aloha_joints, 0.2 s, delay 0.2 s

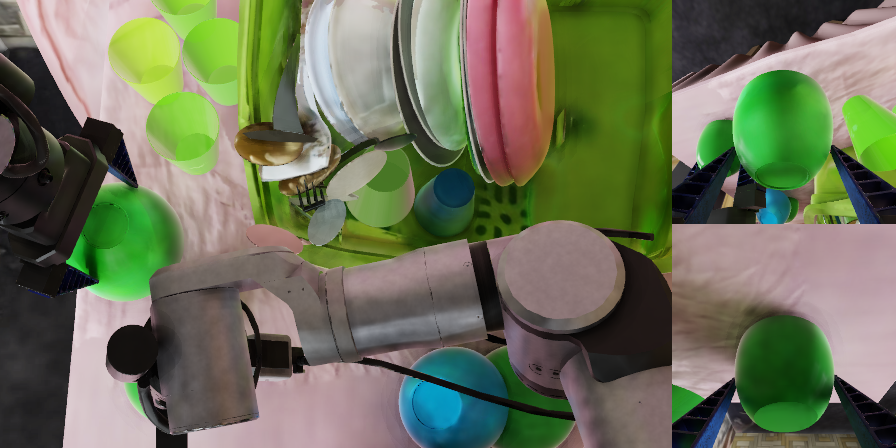R joints -83 -7 82 -86 -67 65 99, 229 180 47, -1 20 -98, -100 -2 1, 98. L joints -50 63 -38 -93 86 88 -16, 368 231 114, -8 -20 -98, 94 -34 0, 102. Camera 179 6 974, 22 0 -98, -1 -100 0
[-0.867, 1.100, -0.672, -1.625, 1.507, 1.532, -0.271, 0.99, -1.457, -0.129, 1.440, -1.509, -1.177, 1.138, 1.724, 0.95]

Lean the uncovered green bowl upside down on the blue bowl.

[-0.867, 1.100, -0.672, -1.625, 1.507, 1.532, -0.271, 0.60, -1.476, -0.180, 1.428, -1.621, -1.187, 1.183, 1.768, 0.55]
